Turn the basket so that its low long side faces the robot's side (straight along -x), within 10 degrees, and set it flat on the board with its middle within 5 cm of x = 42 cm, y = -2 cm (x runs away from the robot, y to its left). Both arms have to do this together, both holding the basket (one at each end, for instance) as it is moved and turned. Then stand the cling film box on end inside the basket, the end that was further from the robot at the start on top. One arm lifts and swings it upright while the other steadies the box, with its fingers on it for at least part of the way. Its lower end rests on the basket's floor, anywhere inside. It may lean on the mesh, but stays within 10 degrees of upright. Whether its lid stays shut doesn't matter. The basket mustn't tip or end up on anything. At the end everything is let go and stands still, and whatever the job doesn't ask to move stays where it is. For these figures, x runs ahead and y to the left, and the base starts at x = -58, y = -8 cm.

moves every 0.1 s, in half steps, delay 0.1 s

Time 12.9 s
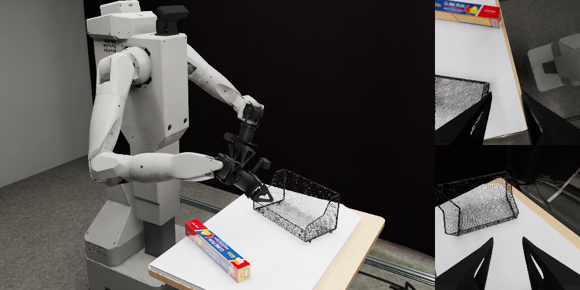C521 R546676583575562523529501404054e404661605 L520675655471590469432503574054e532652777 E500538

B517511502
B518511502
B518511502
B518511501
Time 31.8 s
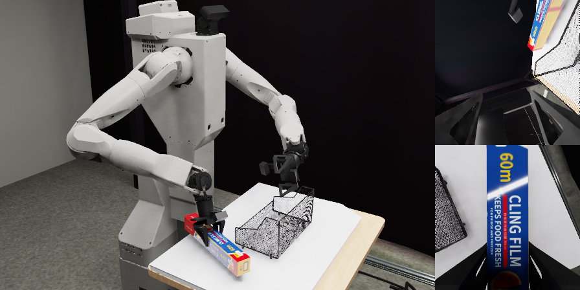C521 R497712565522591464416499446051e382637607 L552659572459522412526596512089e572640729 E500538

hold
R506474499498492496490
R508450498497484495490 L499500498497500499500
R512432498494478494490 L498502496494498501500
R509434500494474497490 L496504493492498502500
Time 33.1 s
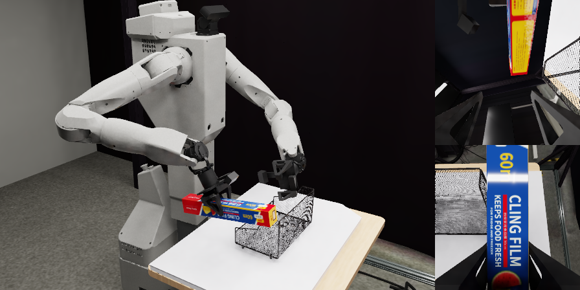C521 R508679564547583470446501416051e377618600 L551660568461504408523597495089e566645726 E500538

R531454503494472489490e497502504 L481494458490496499500
R524464503497480490490 L482492464495496498500
R527460499494482485490 L483470461496492493500
R534458504491478480490 L492452456495486487500
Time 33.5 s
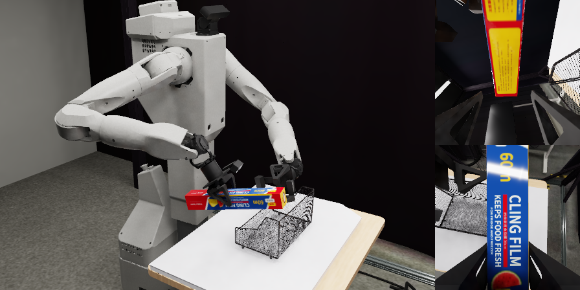C521 R514671565557579476461500408051e377618600 L548661562464501407523597492089e562645721 E500538

R540456510492478473490 L507434471492482477473
R538462511491482471490e495534521 L516420491491484471473
R527474512497488479490e497544524 L514444501493490479484
R525472509497494474490 L522450520494492476482
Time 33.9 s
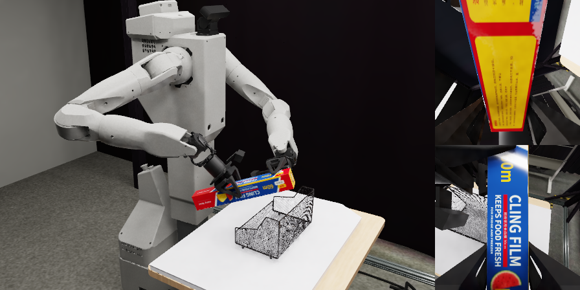C521 R521664566570568481475499403051e377618600 L547650557473500404536593490061e563642718 E500538

R529472511493494467490 L525446529493490470483
R524480510495496475490e498544529 L516462525496492477489
R525476512494498473490e501556536 L514460525495496475490
R528474514492498465490 L511454528493496467490
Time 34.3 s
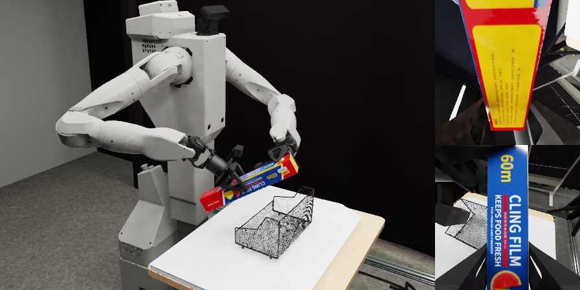C521 R526660569583554483480500402051e376626606 L551640561479499402552584488055e571637724 E500538

R533476523494498455490 L508450535493496458490
R535472522495500457490 L508448535493498458490
R537472521493502458490 L508450535494498460490
R537472521493502458490e521566539 L508452535493498458490
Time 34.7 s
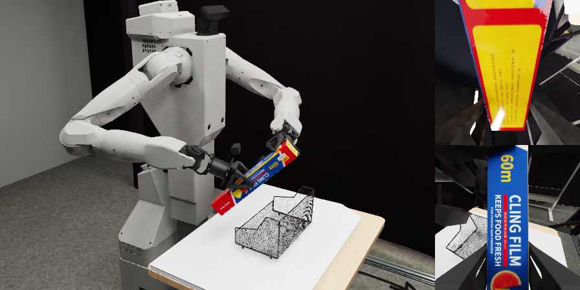C521 R532657574594530482481500402051e377637613 L551631568480500402572568485055e578630729 E500538

R539472524492500456490e528570542 L507456537493498458490
R539474524493502458490 L507462537493498458490e532462533
R541476525493502458490 L508466539492498461490e530464534
R541478525493500458490 L506468540492498461490
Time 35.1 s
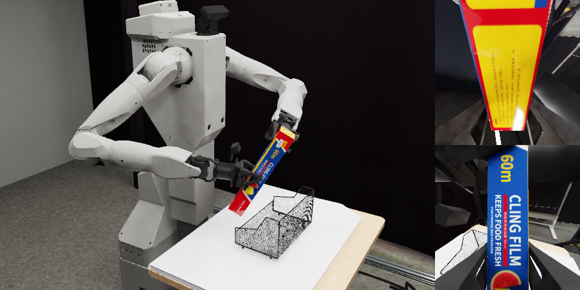C521 R540653580598502481481500402051e382649620 L551622575480500402588544482055e585622734 E500538

R542484527493500458490 L504478541494498460490
R542484527492502456490 L508480539493498458490
R545506528493502458490 L507504542492498461535
R545528528494500460490 L506526540493498463535e510504538
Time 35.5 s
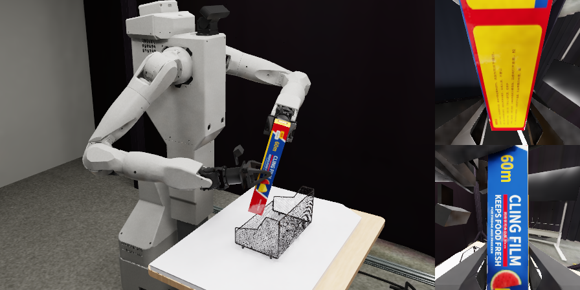C521 R548652586595474481481499402051e392661627 L550619582480500402597517480059e590616741 E500538

R532550517498500471490 L511518553495498478525e508518555
R518560504501502486490e547544547 L514512567499498494506
R507558501501502493490e530532538 L514500570
R504532498502502495490 L516494541
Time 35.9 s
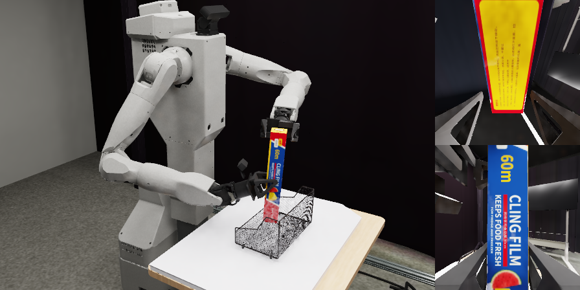C521 R553662589590460483481500402051e403672636 L552623593481500402598504481087e592617750 E500538

R504526503 L510492526e501514531
R503526505 L504490523e498516526
R502532504 L500494525
R501528502 L501508522
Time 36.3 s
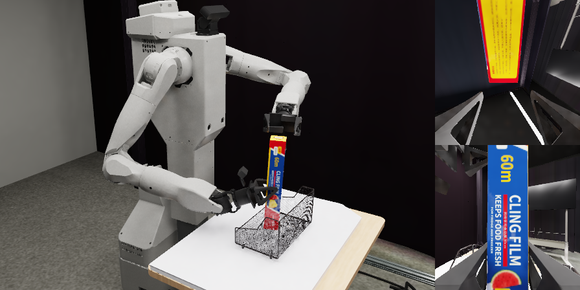C521 R554668589589459482481500402051e405674639 L554620598482499402598503482087e593618757 E500538

R501520506e515516528 L505504518
R501514506e515518531 L503498514
R501514502 L501496513
R501518506 L500496512
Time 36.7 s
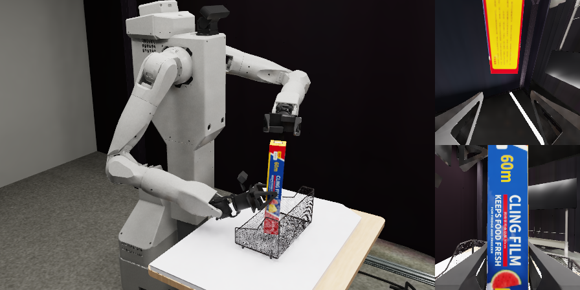C521 R554673589589459482481500402051e407676642 L555621602482500402598503482087e593618760 E500538

R500516504 L502496512
R501510502e513512520 L501496511e498510513
R502504504e513510520 L499498507e498510508
R502500504 L497500504
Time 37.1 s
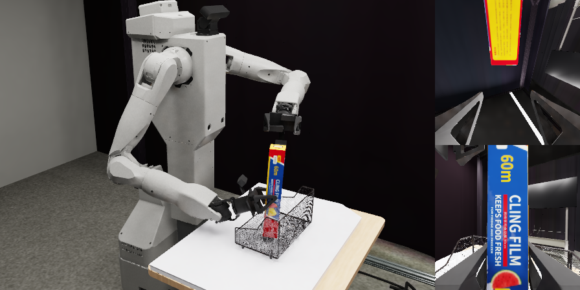C521 R553676589589459483481500402051e408677644 L556621603483500402598503483087e593618762 E500538

R503500510 L496502502
R503498505
hold
hold
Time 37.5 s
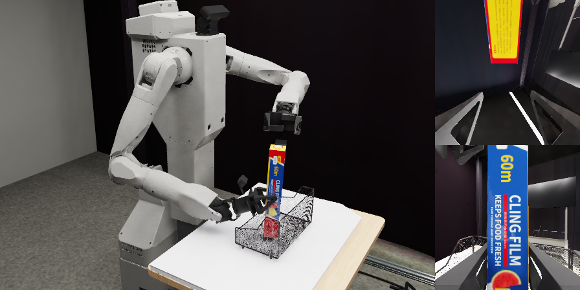C521 R554676589589459482481501402051e409678645 L556620604482500402598503483087e593619763 E500538

hold
hold
hold
R500500500499500498527
R500500500499500498527
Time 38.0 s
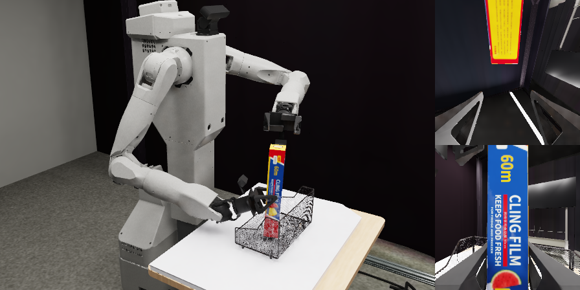C521 R554676589589458482481501402051e409678645 L556620604482500402598503482087e593619763 E500538

R500500500500500500525
R500512500500500504506
R498514501
R498512501
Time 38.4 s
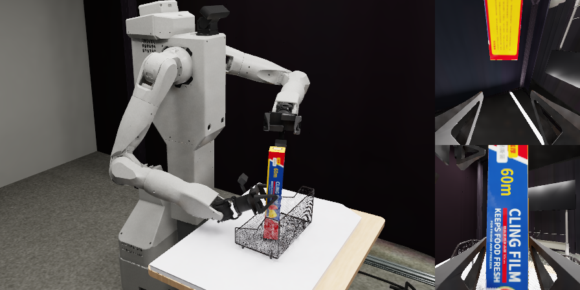C521 R554673589588456483481500402076e409678645 L556620604482500402598503482087e593619763 E500538

R499506503
R484504504501500502505
R467500507501500502505
R443494513
R431486515e438484532
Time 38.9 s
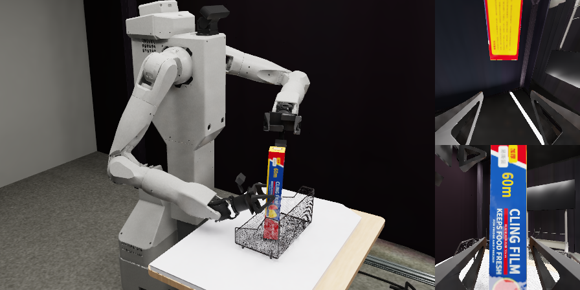C521 R552674590588456482481500402080e407677646 L556620604482500402598503482087e593619763 E500538

R437486514e447488536
R440470515
R440452524
R453440519
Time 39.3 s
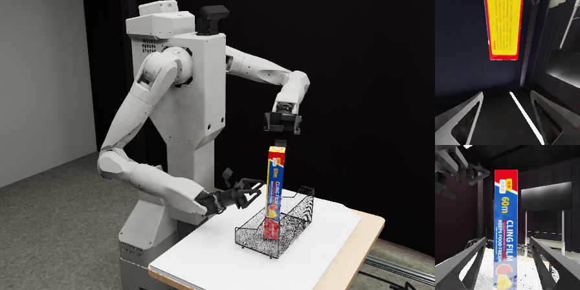C521 R540669591589457482480500402080e397674650 L556620604482500402598503482087e593619763 E500538

R470448507
R489472504e488494507
R496488505e499502510
hold
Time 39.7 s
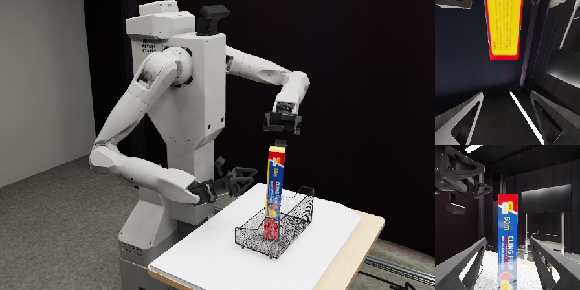C521 R533659593589457483481500402080e388670651 L556621604482500402598503482087e593619763 E500538

hold
hold
hold
hold
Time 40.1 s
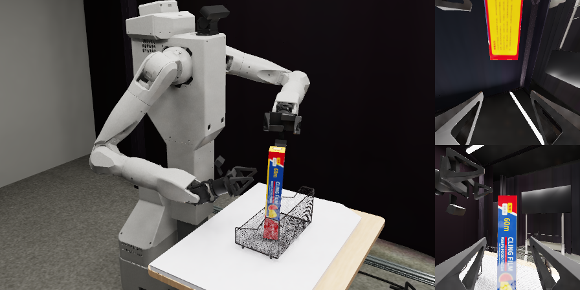C521 R533658593588457483481500402080e389671652 L556621604482500402598503482087e593619763 E500538

hold
hold
hold
hold
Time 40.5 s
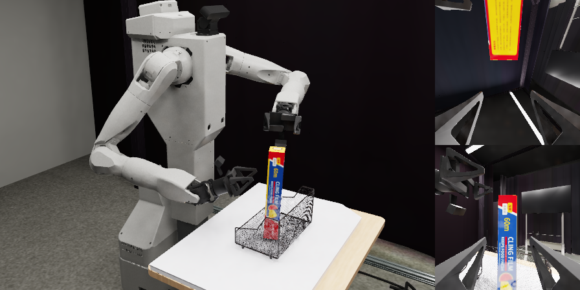C521 R533658593588457483481500402080e389671652 L556621604482500402598503482087e593619763 E500538

hold
hold
hold
hold
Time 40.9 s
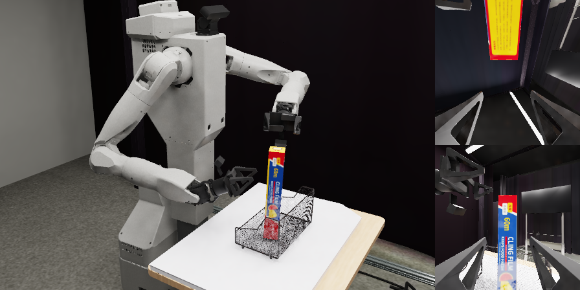C521 R533659593588457483481500402080e389671652 L556621604482500402598503482087e593619763 E500538

done
